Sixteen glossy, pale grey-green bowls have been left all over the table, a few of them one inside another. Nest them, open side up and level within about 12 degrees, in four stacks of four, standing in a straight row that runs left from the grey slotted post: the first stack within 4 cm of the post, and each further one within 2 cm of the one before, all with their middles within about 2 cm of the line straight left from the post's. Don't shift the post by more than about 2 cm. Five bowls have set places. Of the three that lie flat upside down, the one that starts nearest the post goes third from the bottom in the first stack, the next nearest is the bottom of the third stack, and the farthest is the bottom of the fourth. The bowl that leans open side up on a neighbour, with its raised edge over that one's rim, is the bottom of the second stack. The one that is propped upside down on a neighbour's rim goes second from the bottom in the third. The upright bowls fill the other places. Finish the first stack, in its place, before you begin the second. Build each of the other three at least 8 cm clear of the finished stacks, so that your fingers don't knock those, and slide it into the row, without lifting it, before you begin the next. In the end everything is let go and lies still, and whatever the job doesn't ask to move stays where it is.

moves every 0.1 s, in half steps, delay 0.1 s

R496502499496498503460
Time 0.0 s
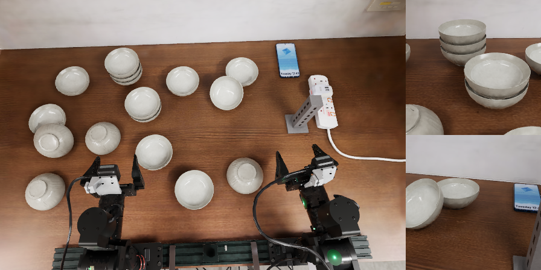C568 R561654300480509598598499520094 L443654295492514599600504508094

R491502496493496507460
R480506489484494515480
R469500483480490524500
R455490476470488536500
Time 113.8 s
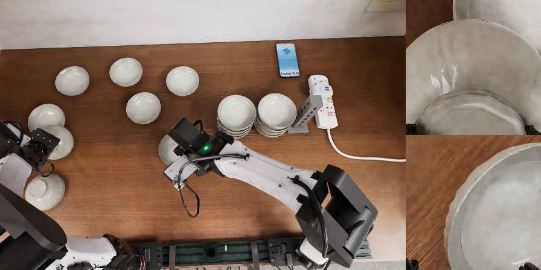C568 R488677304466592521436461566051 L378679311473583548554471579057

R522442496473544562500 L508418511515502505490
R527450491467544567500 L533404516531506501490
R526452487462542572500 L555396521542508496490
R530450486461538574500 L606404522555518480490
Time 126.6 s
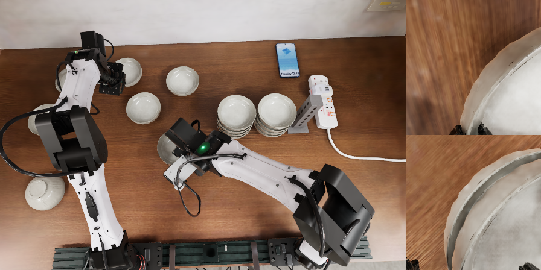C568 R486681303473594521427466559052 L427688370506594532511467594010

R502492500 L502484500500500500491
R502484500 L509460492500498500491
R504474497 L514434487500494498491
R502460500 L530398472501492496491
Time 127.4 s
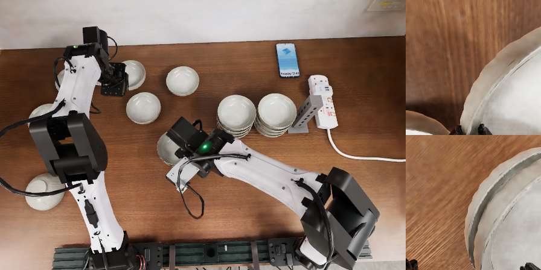C568 R490676300476595518426470560052 L437673358509596527506473596010

R552424486508508509500 L571382389512492498491
R571444477505508507500 L573414375508496501491
R586466470500510502500 L572432373508500501491
R577482474500508498500 L572448371511506502491
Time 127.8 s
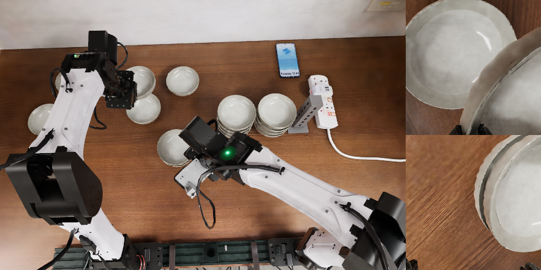C568 R500666296473594522429465561052 L450661337510596526507473596010

R561488479500506500500 L570458371513512504491
R537492489 L568472372513518506491
R521496494 L565484374513522506491
R510498498 L555492390511522506491
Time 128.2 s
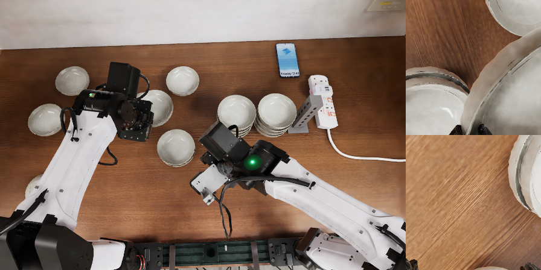C568 R506664294473593523431464563052 L464659313512596527520471594010

R510498498 L546498404511520506491
R510498500 L533496433511514504491
R510498500 L522496451511510504491
R506498501 L508490478511504502491
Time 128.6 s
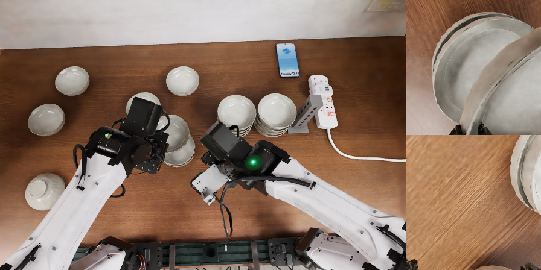C568 R507664294474594523431465564052 L472661298513596526532471590010

R504498499 L499486494511500502491
L495484505510496500491
L495482505510496500491
L495482505510496500491
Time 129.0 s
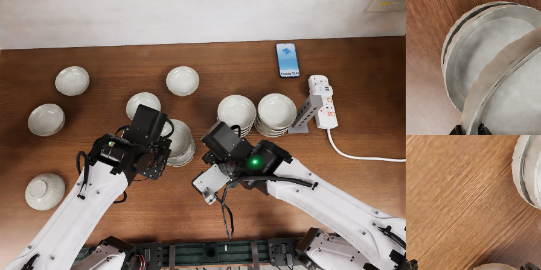C568 R508664294474594523431465564052 L473662297513596526533471590010

L497482505510498500491
L497484505508498501491
L498492500
hold
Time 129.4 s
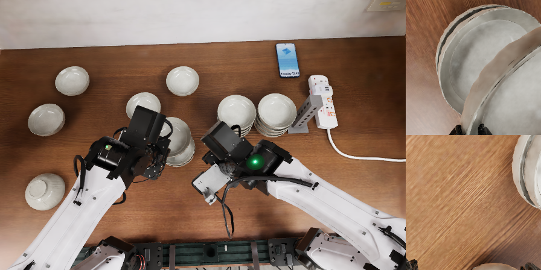C568 R508664294474594523431465563052 L472660298512594530532467589010

hold
hold
hold
L504516501498500498491
L507534503
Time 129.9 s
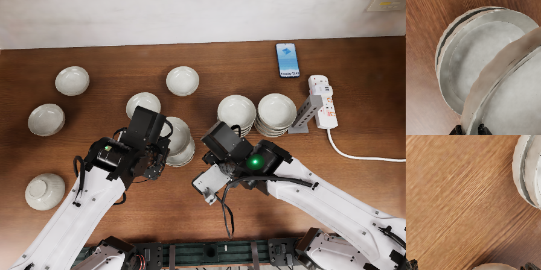C568 R508664294474594523431465563052 L472660298512594531532466589010

L510552500495502497491
L511562496491502497491
L509564494491502497491
L509564494489502498491
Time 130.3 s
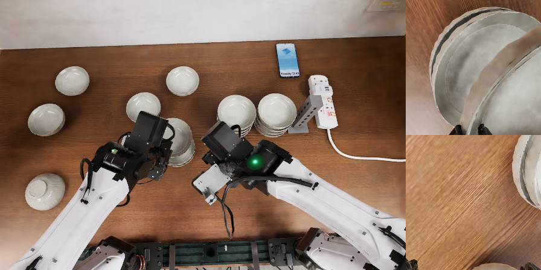C568 R508664294474594523431465563052 L473667299513594533532465588010

L507552493490502500491
L507542493492502499491
L507526493494502499491
L505518493494502499491
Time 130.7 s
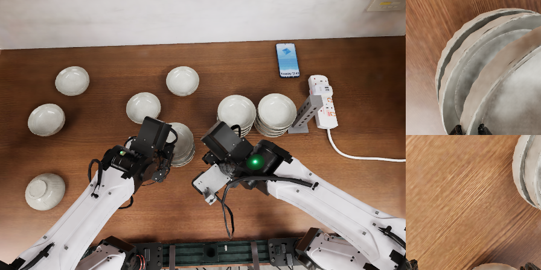C568 R508664294474594523431465563052 L474673298513594531532466588010

L503514495494502499491
L503514495494502499491
L503512495494502499491
L503512495494502499491
L504510497
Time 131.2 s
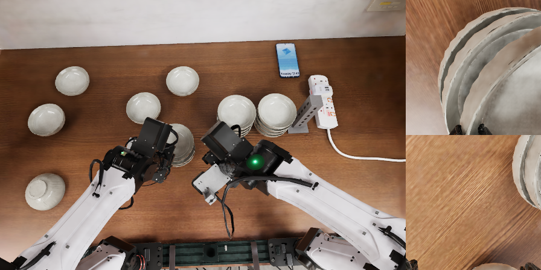C568 R508664294474594523431465563052 L474674298513594530532467589010

L504508497
L502504500
hold
hold
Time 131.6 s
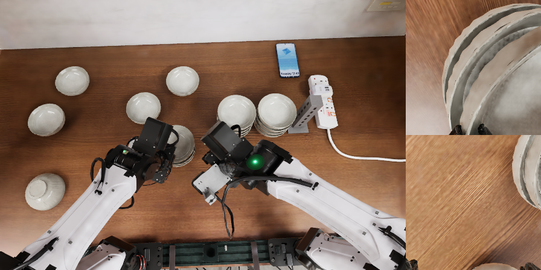C568 R508664294474594523431465563052 L474675298514595528532468589010

hold
hold
L498498500500500500540
L500498500500500500540
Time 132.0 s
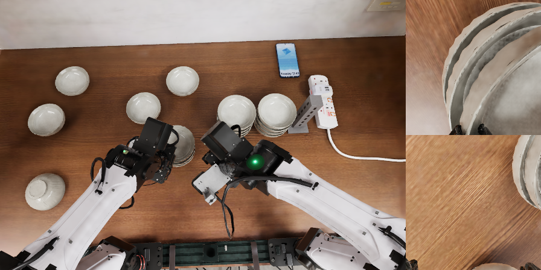C568 R508664294474594523431465563052 L474675298514595528533468589023

L500498500500500500530
L500498500500500500505
L498486500
L498474498500498500500
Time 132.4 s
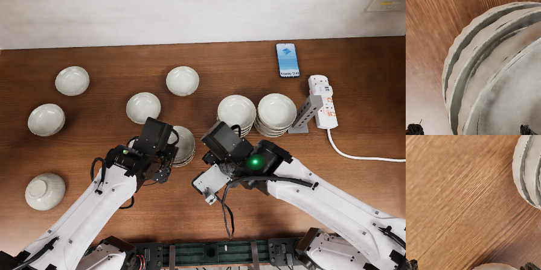C568 R508664294474594523431465563052 L474675298514595528533469589052

L491446506502492500500
L485416519506486499500
L469402542512478500500
L450404558513470502500
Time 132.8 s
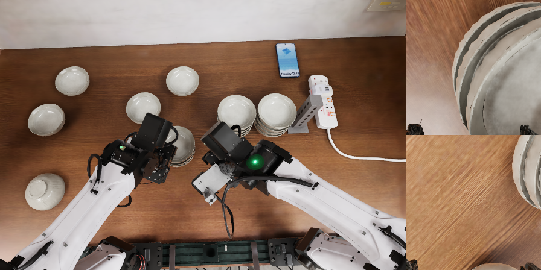C568 R508664294474594523431465563052 L472667298512596526531472591052

L428440576511464504500
L415476591509460504500
L410522600503464506500
L412542609503468504500
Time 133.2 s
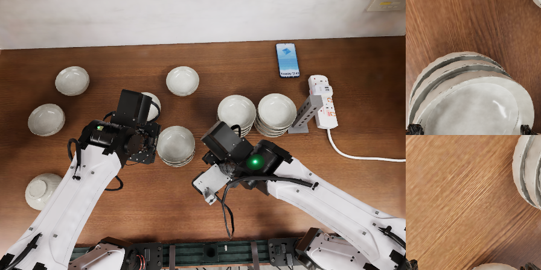C568 R508664294474594523431465563052 L461663311506595531513468594052

L425542601503476504500
L435536591502482502500
L454520573504490501500
L464508561504494499500
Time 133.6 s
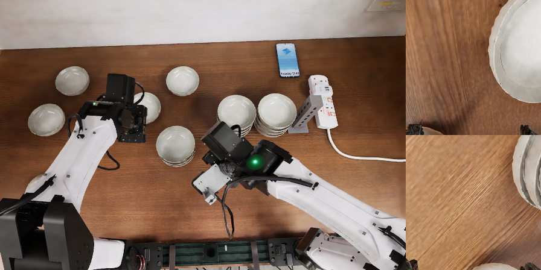C568 R508664294474594523431465563052 L450672326502595531502469595052

L480498538
L488490525
L493488516
L493486516506498501500
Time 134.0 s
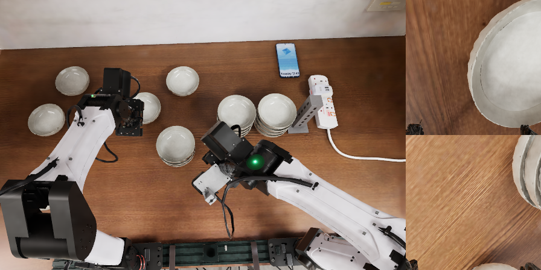C568 R508664294474594523431465563052 L449673328502595530502469595052

L491486516506498501500
L490488514
L492490512
L495494507
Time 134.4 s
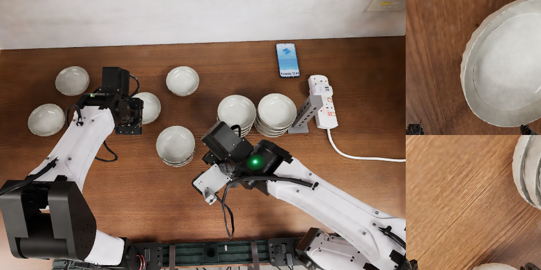C568 R508664294474594523431465563052 L448672330502595532501467595052

L497496505
hold
hold
hold
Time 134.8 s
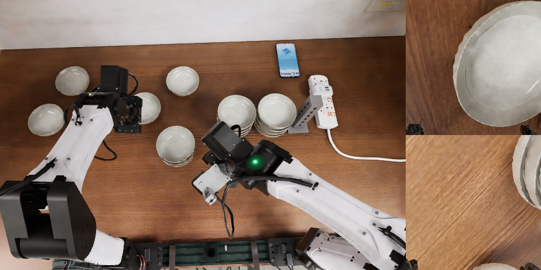C568 R508664294474594523431465563052 L448672331502594533501467594052

hold
L500520502498498500494
L499538506498498500494
L499558504
L499572494494498501500
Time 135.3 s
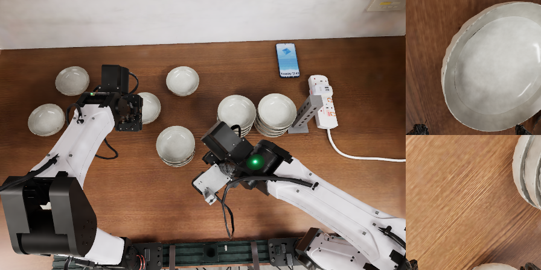C568 R508664294474594523431465563052 L448674335502593537501463593047

L497580484490498500500
L499580482488498500500
L499564482490498502500
L498552480490500502500
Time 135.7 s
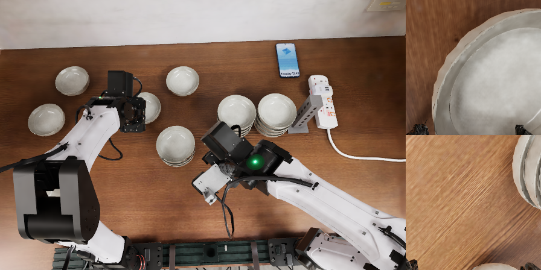C568 R508664294474594523431465563052 L448683336502593536501464593047

L498536478492500501500
L498528478492500501500
L498524476492500501500
L498524476492498501500
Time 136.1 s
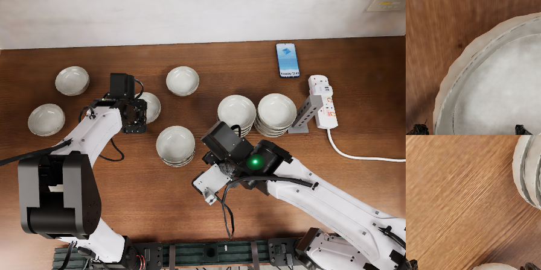C568 R508664294474594523431465563052 L448685336502593536501464593047

L498524476492498501500
L498524476492498501500
L499518482494498501500
L500510490
L501504496
